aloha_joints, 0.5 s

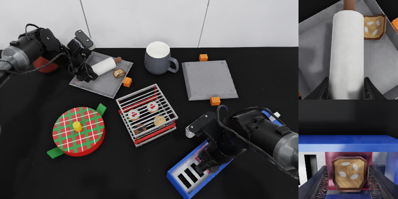R joints 21 85 -43 4 46 -18, 228 -198 32, 10 9 -99, 63 -78 -1, 44. L joints -10 126 -106 -22 53 54, 512 160 48, 30 -37 -88, -79 -61 -1, 38. Camera 16 -37 628, 56 0 -83, 1 -100 0
[-0.177, 2.204, -1.844, -0.377, 0.927, 0.940, 0.38, 0.372, 1.484, -0.743, 0.063, 0.811, -0.317, 0.44]

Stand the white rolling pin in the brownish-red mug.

[-0.259, 2.038, -1.922, 0.170, 1.090, 1.085, 0.26, 0.371, 1.417, -0.854, 0.055, 0.988, -0.305, 0.45]
